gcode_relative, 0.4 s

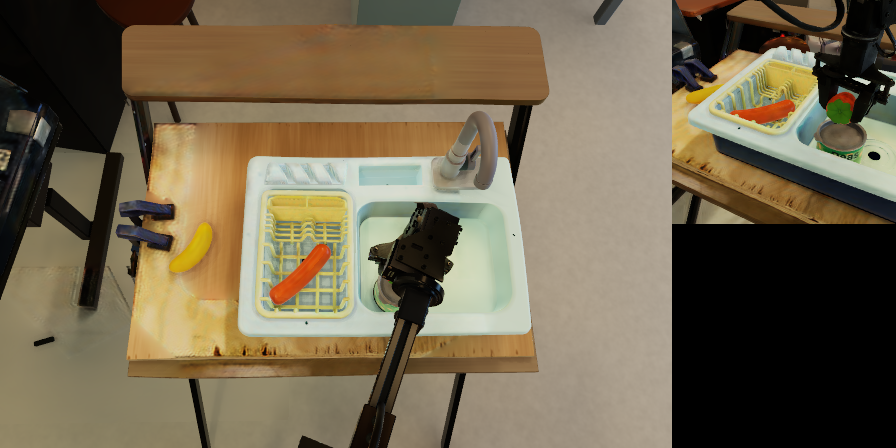R 327 -106 93, 0 6 -100, 16 98 6, 35. Camera 145 3 766, 34 -3 -94, 0 -100 4

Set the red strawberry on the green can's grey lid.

G91 G1 X-9.7 Y-0.7 Z-18.0 A-2.1 B0.8 C-0.1 S0.0
